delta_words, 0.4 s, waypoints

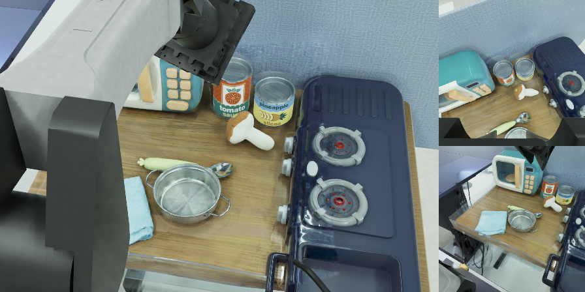R -23 446 549, 26 73 63, 86 12 -49, 42. Camera 658, 0 73 69, 100 0 0

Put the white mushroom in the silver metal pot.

R right 27 down 39 away 22 tipnear 3 cw 28 tipleft 12 open 1
